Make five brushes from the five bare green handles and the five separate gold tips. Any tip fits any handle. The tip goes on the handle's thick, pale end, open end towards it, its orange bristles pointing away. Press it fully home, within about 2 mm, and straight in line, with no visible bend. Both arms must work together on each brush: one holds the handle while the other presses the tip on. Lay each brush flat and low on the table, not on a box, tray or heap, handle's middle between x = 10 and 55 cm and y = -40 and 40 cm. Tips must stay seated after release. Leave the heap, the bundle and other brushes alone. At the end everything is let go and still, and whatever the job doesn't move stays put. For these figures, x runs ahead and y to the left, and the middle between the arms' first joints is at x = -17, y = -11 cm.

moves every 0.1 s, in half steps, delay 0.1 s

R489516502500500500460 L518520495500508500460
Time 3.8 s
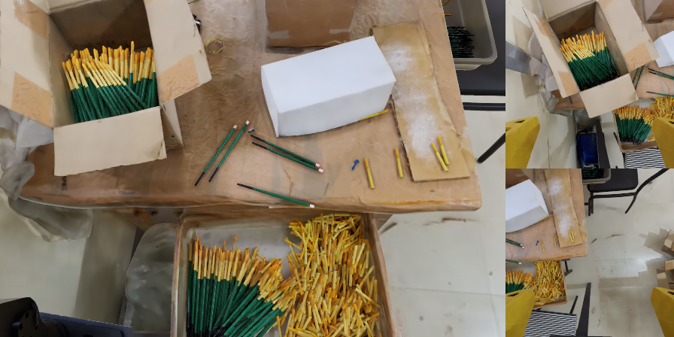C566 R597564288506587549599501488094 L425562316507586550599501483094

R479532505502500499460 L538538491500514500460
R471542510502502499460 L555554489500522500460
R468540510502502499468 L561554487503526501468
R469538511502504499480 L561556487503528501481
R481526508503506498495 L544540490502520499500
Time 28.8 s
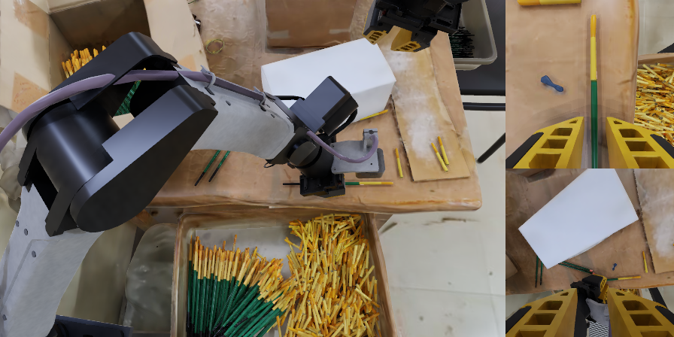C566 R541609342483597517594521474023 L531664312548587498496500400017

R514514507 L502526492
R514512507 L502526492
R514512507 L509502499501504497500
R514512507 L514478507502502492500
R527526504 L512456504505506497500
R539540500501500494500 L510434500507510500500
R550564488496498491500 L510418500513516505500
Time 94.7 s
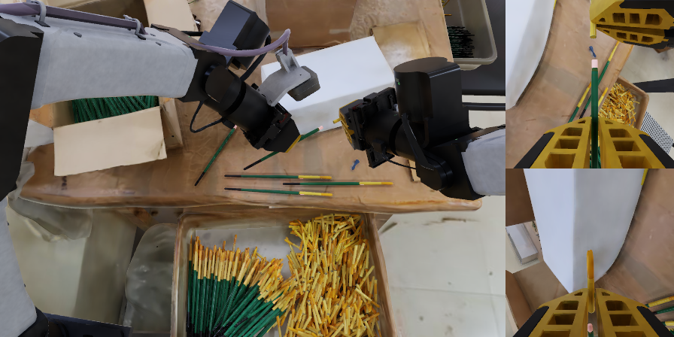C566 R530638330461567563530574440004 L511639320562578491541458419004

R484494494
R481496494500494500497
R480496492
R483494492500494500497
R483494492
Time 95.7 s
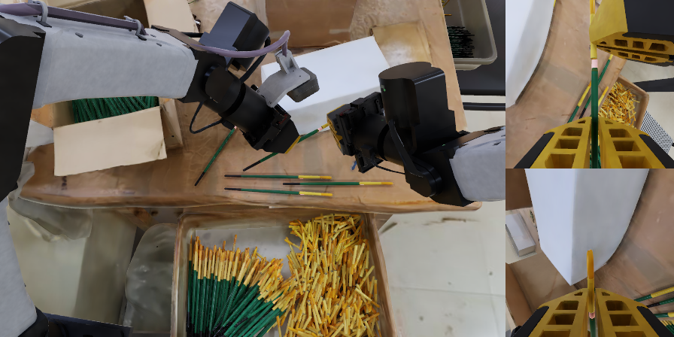C566 R524638328458567562532574441004 L510639320562578491542458419004

R479496490500492500497
R478494489499492503497
R477494487499492503497
R473496485499490503497
R469496483499488503497
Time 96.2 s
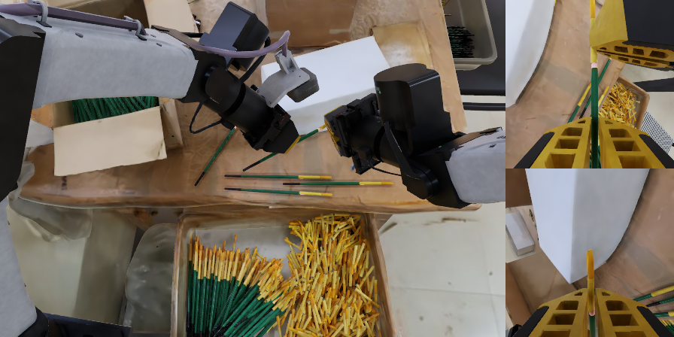C566 R524638327459567562533574442004 L510639320562578491542458419004

R466496482499488503497
R464496479498486504497
R465496480498486504497 L503496501
R464494479498486504497 L503496501
R459494475499484506497
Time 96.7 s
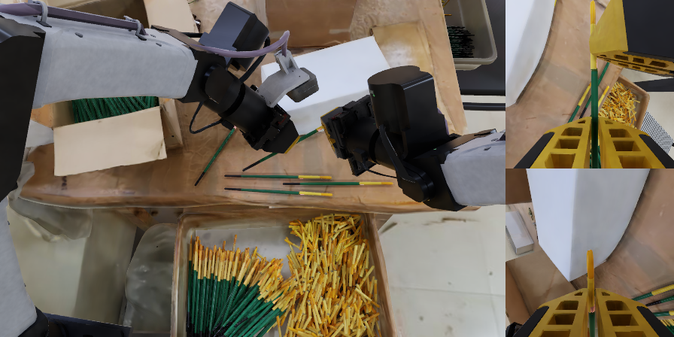C566 R522638327460567562534574442004 L510639320562578491542458420004

R453494474497482507497 L503496501
R452494472497482507497 L503496501
R447494468497480507497 L503496501
R500500500500500500497 L503496501
L503496501
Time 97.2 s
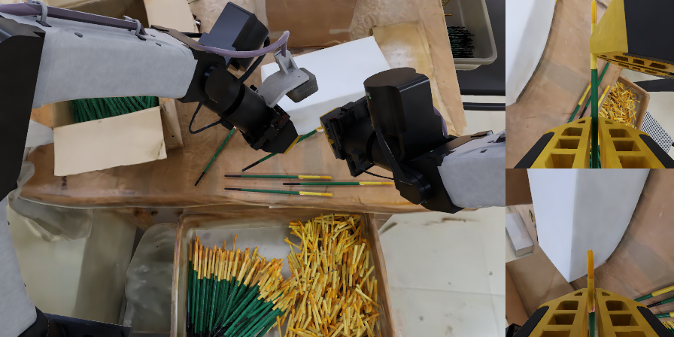C566 R522639327462567563535574442004 L510640320561578491542458420004

R496500498 L503496501
R496500498 L503496501
R496500498 L503496501
R499500498500500500497 L503496501
L503496501
L503496501
L503496501
L503496501
L503496501
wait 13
R500500500500500500515
R500500500500500500515
R500500500500500500511
R502496506 L493506500
R504496507 L493508500502498506497
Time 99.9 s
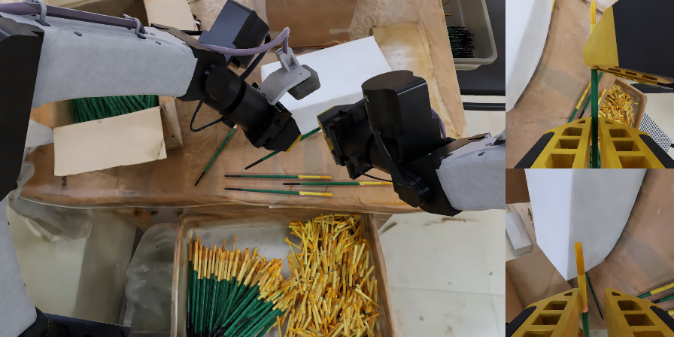C566 R522639326461567563535574442018 L511638320564577491540457419004

R504496507 L493506500502498506497
R504496507 L491506501502498506497
R504496507 L491508501502496506497
R523474506499502503500 L491506501502496506497
R544454504 L491508501502496506497
R564440509493506504500 L489508502502496506497
R577436520490508507500 L489508502502496506497
R574436527490508507500 L489508502502496506497
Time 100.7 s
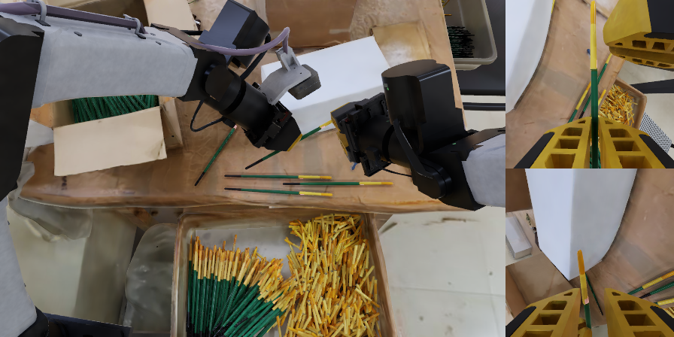C566 R529635325463571559533570437018 L511638320564576491540457419004

R569448540485508510500 L477530499505498511497
R568456553483510511500 L465554495511500517497
R552464552488508511500 L460562491509500520497
R552482554483510511500 L452576489518506526497
R555504552475510512500 L453580495529512529497
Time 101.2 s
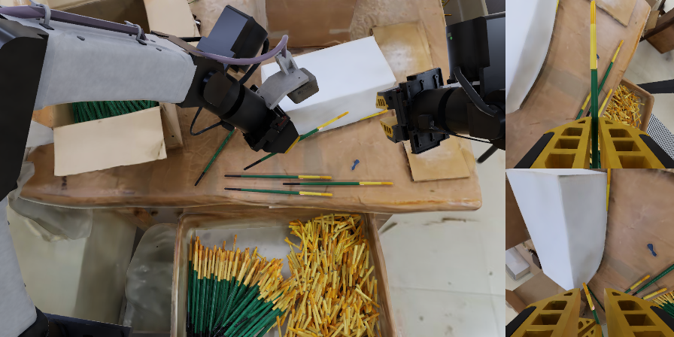C566 R544631328465580549524558422018 L510641321563577495540462417004

R545508545481508511500 L456574492522512526497
R547510551481512511500 L453576491526514531497
R548514552473514511500 L453578495531518532497
R554526562469518511500 L449588496536520536497
R559534566467520513500 L446594495538522537497
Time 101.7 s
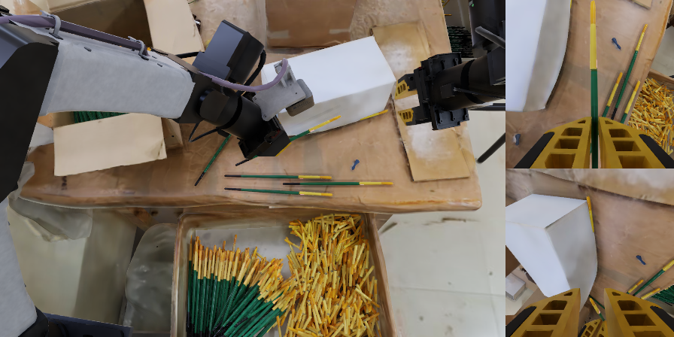C566 R553635334465588533514540409018 L507646324558581507535484408004

R551542564467520513500 L447602493533520538497
R546546563467522513500 L447608490529516539497
R536556560467522513500 L454604485521512534497
R528562559466524514500 L459596482513508530497
R509564549472520512500 L460582477504504527497
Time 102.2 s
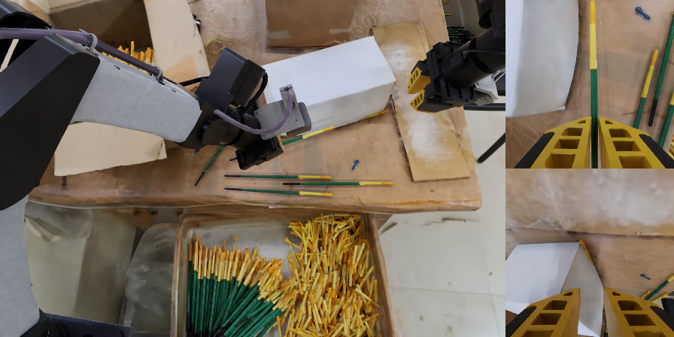C566 R562645344463592512501513401018 L504656328551583521525509404004

R494560541478518510500 L458574470497500524497
R485546527484514508500 L460568469494500523497
R481534522490512507500 L461566468493500522497
R487520513493508504500 L463564467492500520497
R492514506495504503500 L463562467492498520497
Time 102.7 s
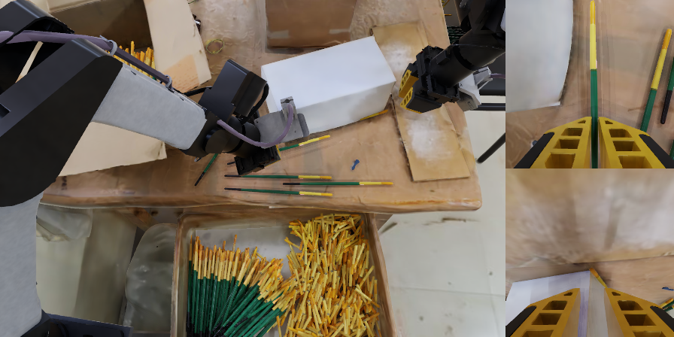C566 R561656349460592503492500400018 L503661327548585522522512403004

R495508503 L464556469492498520514
R496508505 L465552470494498519514
R496508505 L466550472492498517510
R498508504 L466550472492498517500
R496508505 L466550472492498517500
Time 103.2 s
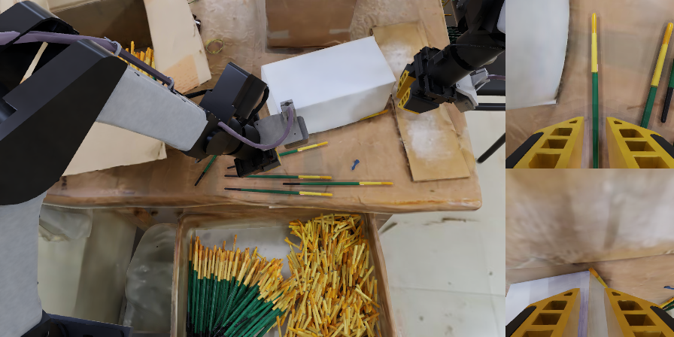C566 R561656349460591502491499400018 L502662327547585521522512403017

R496508505 L466550472492498517500
R496508505 L477524487498498511500
R496508505 L488492503502498503500
R496508505 L500474514506498498500
R496508505 L502458518506490501500
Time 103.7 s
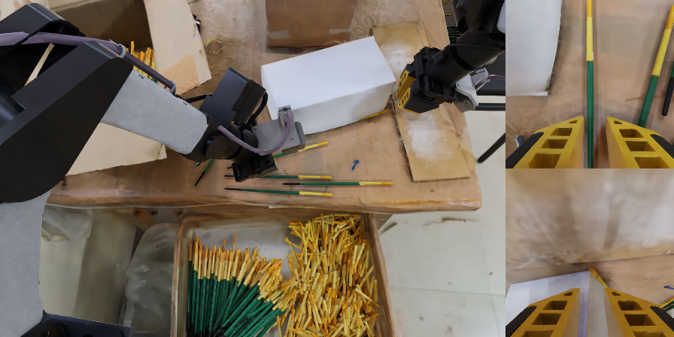C566 R561656349459591502491498400018 L501665325545587520522511403017

R498508504 L503442522505482504500
R498506501 L497430531507468503500
L495424542509458503500
L475440538506450505500
L456456532503444508500
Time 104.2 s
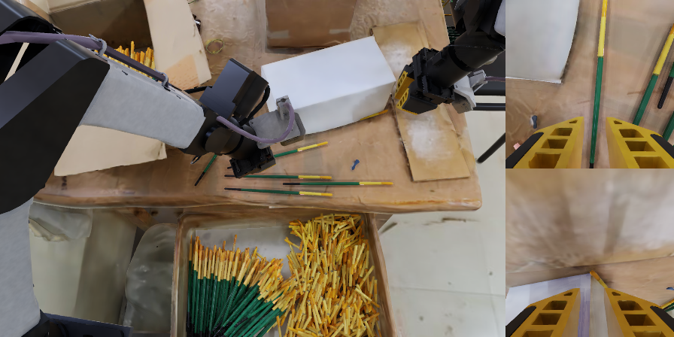C566 R560657349459591502491498400018 L498659327536590525536511407017

L444466528503442508506
L436470527502440511506
L430474521502438511500
L424476523502438511500
L421480522502438511500
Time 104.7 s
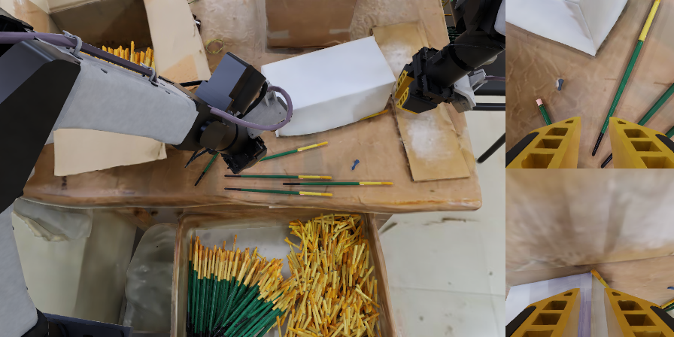C566 R560657350459591502491498400018 L490657328523592531559512420022

L422482524505440511500
L441482521506452508500
L451490517504462507500
L460498515504468507500
L461502514504472507500
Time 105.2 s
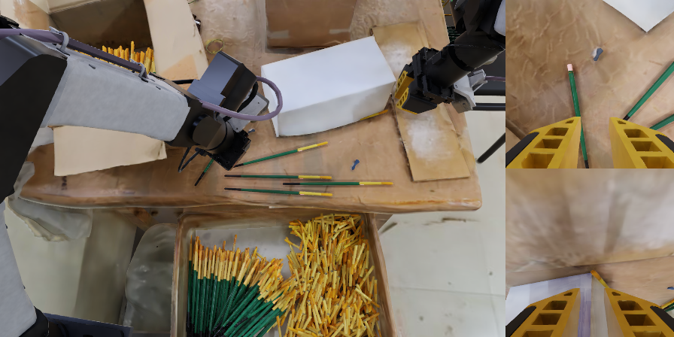C566 R560657350459591502491498400018 L481657330509594534577515437022

L463508510502474506500
L465514509502478506500
L467520508500480507500
L470520509500482507500
L476512511501486504500
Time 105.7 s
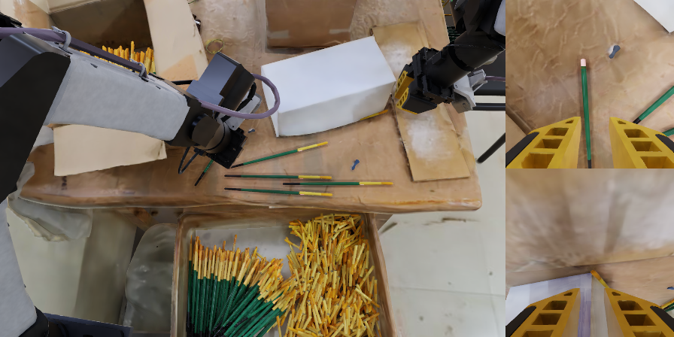C566 R560657350459591502491498400018 L478658331505594535582517445022

L486502515504490502500
L487498516504492502500
L488498515504492502500
L488498515504492502500
L488498515504492502500
L488498515504492502500
L488498515504492502500
L488500515504494502500
L493500512503494501500
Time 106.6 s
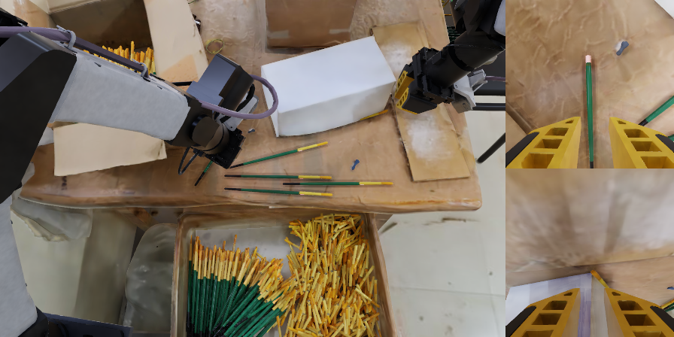C566 R560657350459591502491498400018 L477659331503594535583517447022

L497500507
L499498506
L501498504
L499498503
L498498504
L498498504
L499498503
hold
hold
L499498503
L499498503
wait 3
R497504509
R492508517
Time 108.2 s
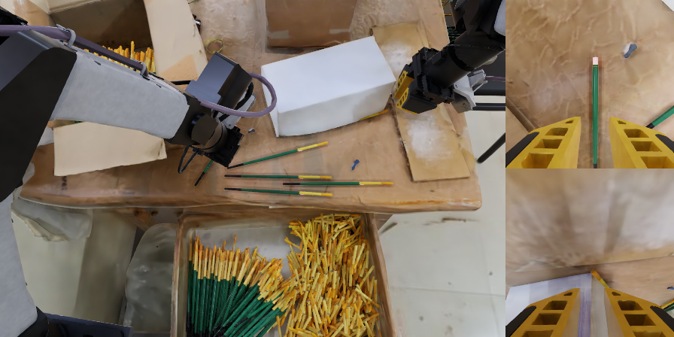C566 R560657350459591502491498400018 L476659332502593536584518449022

R489518522
R487524521
R487528513501500497500
R490526507
R494522502
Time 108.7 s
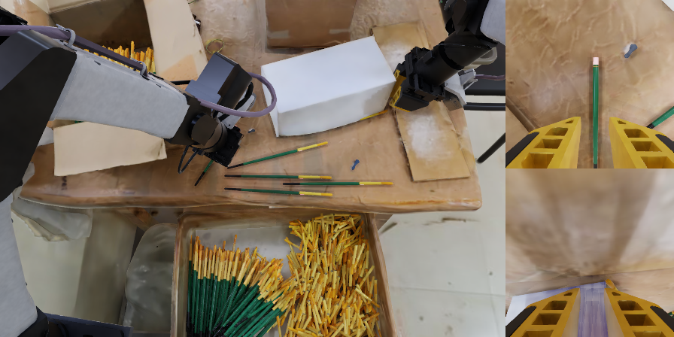C566 R559661353459591501491497400018 L476659332502593536584518449022

R498520501
R502522499499502498500
R503520493
R502524489
R502524489
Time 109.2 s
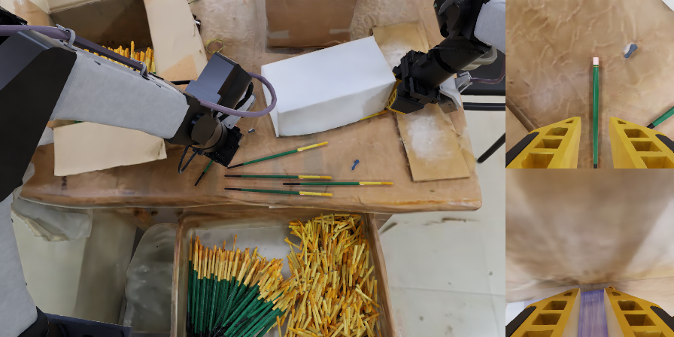C566 R558663353458591502490497401018 L476659332502593536584518449022

R503526486494500499500
R505528482492500496500
R505526482492500496500
R504526485493500497500
R504526485493500497500
R504526485493500497500
R507524486494500495500
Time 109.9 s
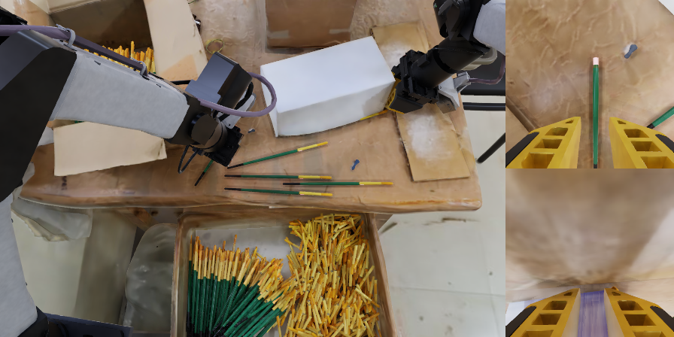C566 R557663354457590502490498400018 L476659332502593536584518449022

R508524487494500495500
R508524487494500495500
R509522489496500493500
R509522489496500493500
R509522489496500493500
R508522487495500496500
R508522487495500496500
R508522487494500495500
R510522486494500495500
R509522489496500493500
R509522489496500493500
R509522489496500493500
R509522489494500495500
R508522487494500495500
R509520489497500495500
R510518490497500495500
R510520486494500495500
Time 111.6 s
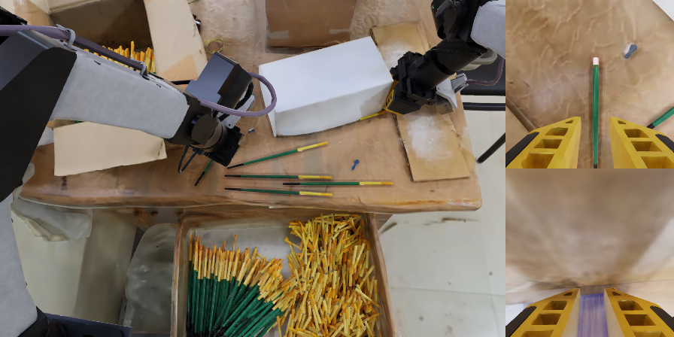C566 R556664354457590502491497400018 L476659332502593536584518449022

R511520488494502495500
R512520489495502496500
R512518489497500495500
R508510487
R507500486499500496500
R509500477
R509502467
R510502462495500496500
R510502462495500496500
R510502464497500495500
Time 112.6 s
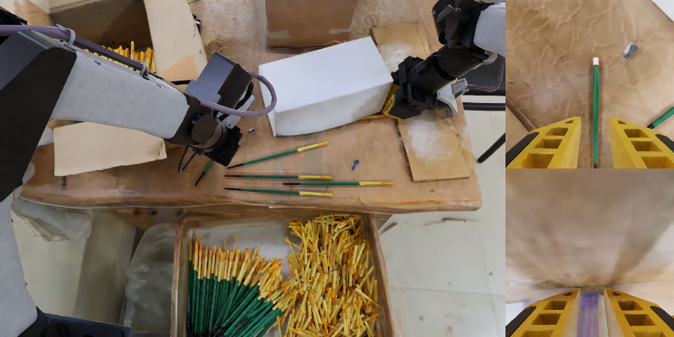C566 R556664351456590502491498400018 L476659332502593536584518449022

R511502466497500495500
R510502472496500493500
R511500480497500492500
R515492490500500493500
R519480496500502493500
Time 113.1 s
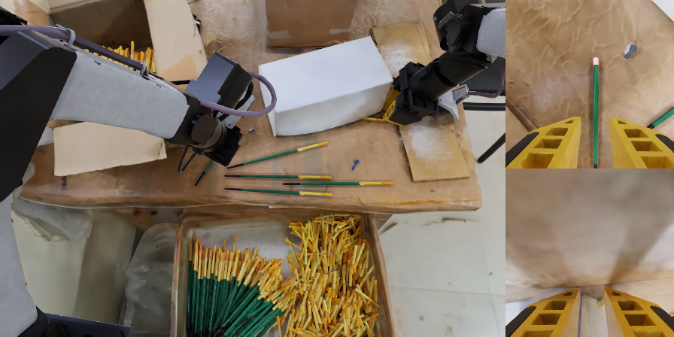C566 R556664348456590502491497400018 L476659332502593536584518449022

R523446480502506492500
R526412468503508491500
R520404462505512489500
R509402474510514490500
R508442494510514493500
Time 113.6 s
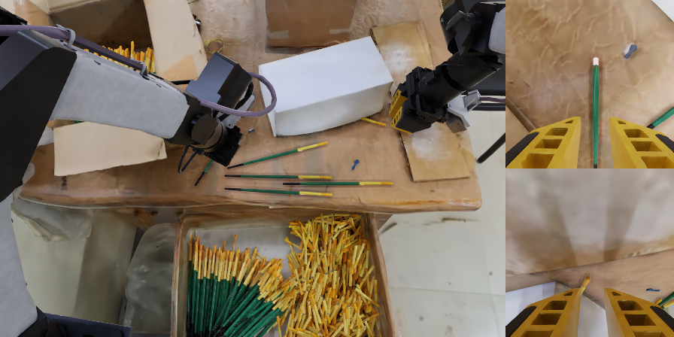C566 R557658340459591499488494401018 L476659332502593536584518449022

R507482503505510494500
R503506508502508496500
R501512504502506496500
R499514503
R500520500
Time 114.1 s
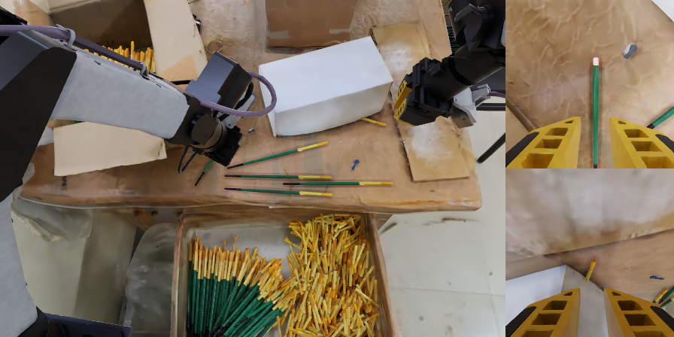C566 R558654342461592505482498402018 L476659332502593536584518449022

R502524496
R503524501
R502520506
R500512507
R500504510
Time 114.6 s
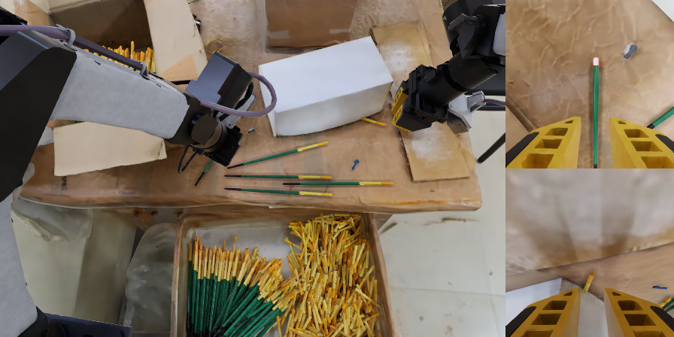C566 R558659341461592503481495402018 L476659332502593536584518449022

R500496510504500499500
R501494512
R501494512
R501494512
R501492512
R501492512
R500494510
R500494507
R500494507
R500496507
R500496507
R500496507
R500496507
R500494507
R500496507
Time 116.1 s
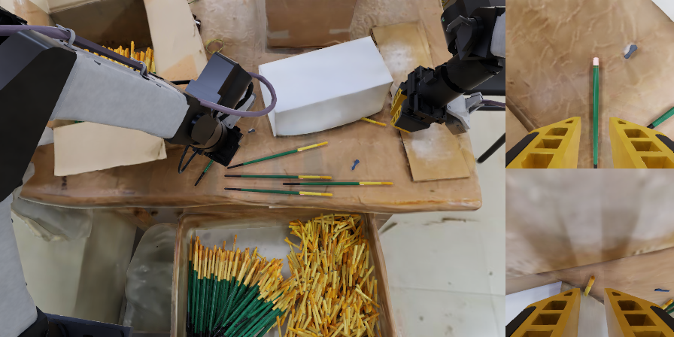C566 R557659342461592503481496402018 L476659332502593536584518449022

R501496504
R501496504
R501496504
R501496504
R501496504
R501496504
R501496504
R501496504
R501496504
R501496504
R501496504
R499496503
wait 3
R494492499506504498500
R488488496512510499500
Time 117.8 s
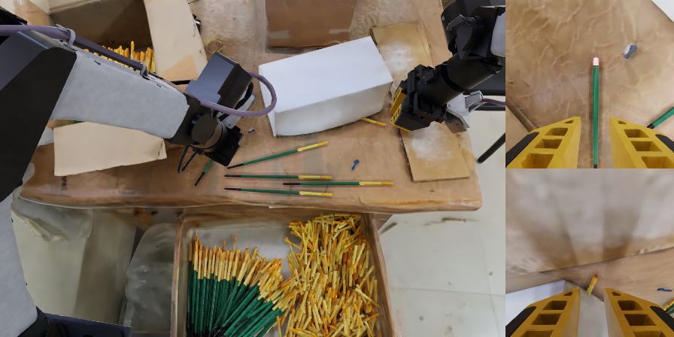C566 R557659344461592507481499402018 L476659332502593536584518449022

R483496482509514499500
R484492477507516500500
R488488486507514500500
R494490487504512499500
R498498487500508500500
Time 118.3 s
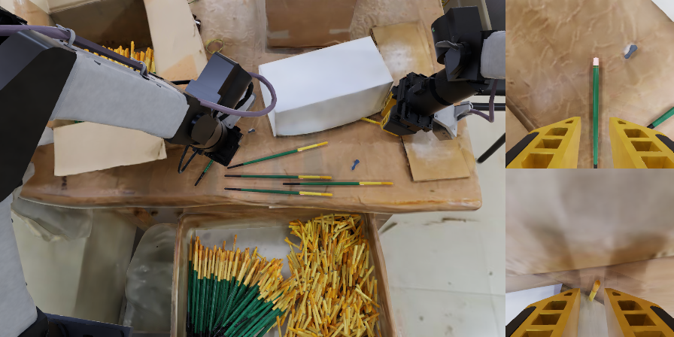C566 R554662343462591516474506404018 L476659332502593536584518449022

R500504483497506499500
R502506484494504499500
R501510480494502499500
R501512480
R501518477493500500500
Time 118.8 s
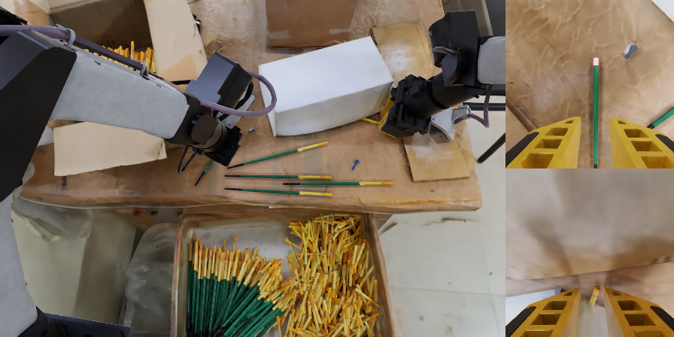C566 R554663343462591517471507404018 L476659332502593536584518449022

R503522472490500500500
R503524472490500500500
R503528469490500500500
R503530469489500498500
R502530467489500498500
R503530469489500498500
R503528469490500500482
R501526470490500500482
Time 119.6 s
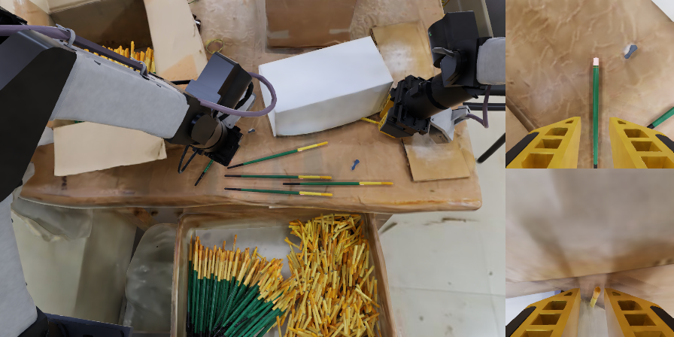C566 R554664343463591517471507404011 L476659332502593536584518449022

R503526469490500500500
R503526469490500500500
R503526469490500500500
R503526469490500500500
R503526469490500500498
R503526469490500500498
R503526469490500500498
R503526469490500500498
R503526469490500500498
R503526469489500498498
R503526469489500498498
R503524469490500500498
R501520473493492500498
R499514477496484501498
R500514468496470501498
R503514462496462501498
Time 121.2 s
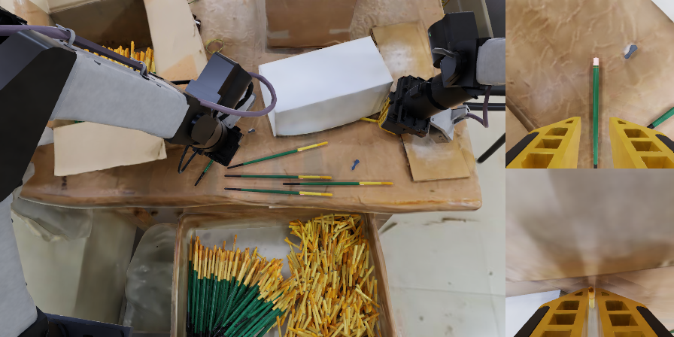C566 R553664342462591516476507403003 L476659332502593536584518449022

R505512461497454502498
R504512463499450503498
R506512467501452504498
R509512470501454504498
R509512474501464504498
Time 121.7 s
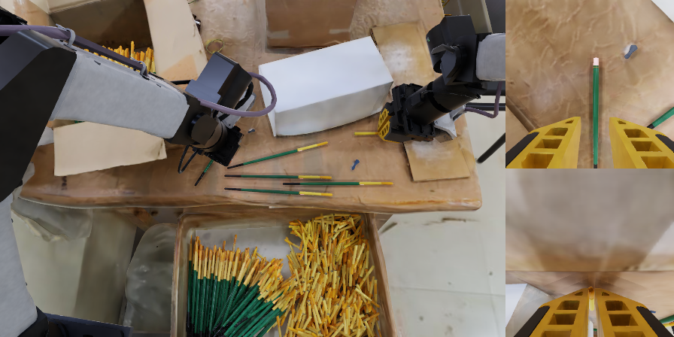C566 R552664336459591505501506400003 L476659332502593536584518449022

R508512480499470503498
R508512483499482503498
R508512487499490503498
R509512489497494502521
R510512486494496502521
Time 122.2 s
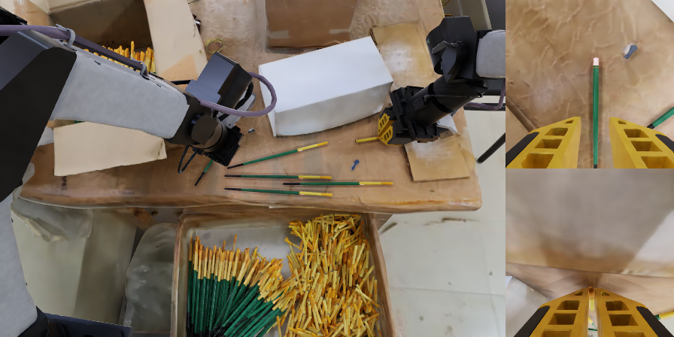C566 R552664334458591501515508401006 L476659332502593536584518449022

R508512487494498502514
R511514488
R511512488
R511512488
R511512488
R511512488
R508474487498500497500
R505436489503500491500
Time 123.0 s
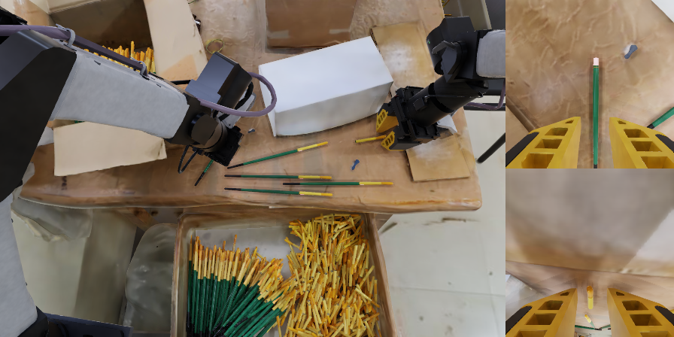C566 R552664333458591499516506402023 L476659332502593536584518449022

R494414492510502476500
R482394495517504462500
R466406504522506454500
R460436501520508450500
R478484493511510459500
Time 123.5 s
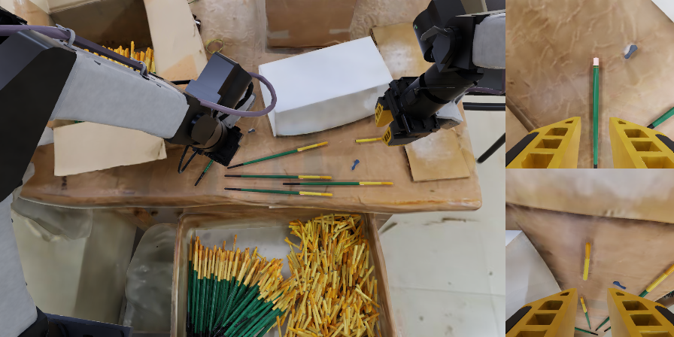C566 R548654332474596503519508402023 L476659332502593536584518449022

R500510493506512467500
R512516499506510477500
R512518499505508482500
R507522496503506486500
R502526492500504490500
